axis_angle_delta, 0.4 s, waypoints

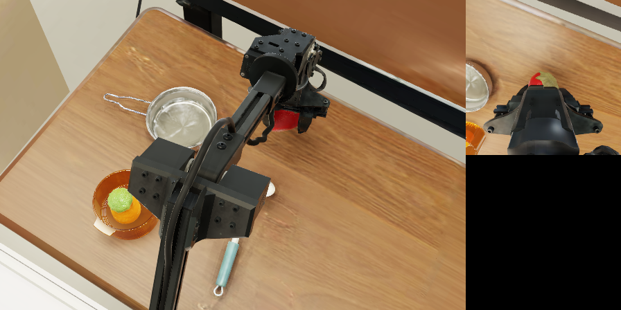R 393 49 64, -1 0 -100, 31 -95 0, 37. Camera -22 -110 857, 38 22 -90, 50 -87 0

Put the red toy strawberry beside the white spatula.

position: -4.1 -8.4 -1.3; rotation: 0.01 0.02 -1.00 6.8; gripper: 2.5
